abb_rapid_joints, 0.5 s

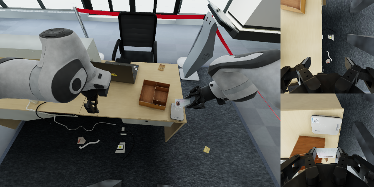R joints 3 17 -15 -123 46 123 3, 539 -255 163, 1 54 -84, -100 3 0, 50. L joints 3 -17 -8 -143 -3 126 41, 430 214 280, -1 0 -100, -100 -2 1, 85. Camera 188 1 744, 55 4 -83, 8 -100 0
T_ROB_R: MoveAbsJ [3.1,17.3,-15.4,-123.3,45.7,123.1,3.2], vmax, fine, tool0;
T_ROB_R: g_MoveTo 50.2;
T_ROB_L: MoveAbsJ [2.8,-17.0,-7.6,-143.2,-2.6,125.9,41.2], vmax, fine, tool0;
T_ROB_L: g_MoveTo 84.7;

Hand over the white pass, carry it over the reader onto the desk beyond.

T_ROB_R: MoveAbsJ [3.3,25.3,-13.7,-122.5,46.2,131.7,-0.6], vmax, fine, tool0;
T_ROB_R: g_MoveTo 20.9;
T_ROB_L: MoveAbsJ [3.1,-18.8,-7.2,-144.4,-2.6,125.8,42.8], vmax, fine, tool0;
T_ROB_L: g_MoveTo 84.8;
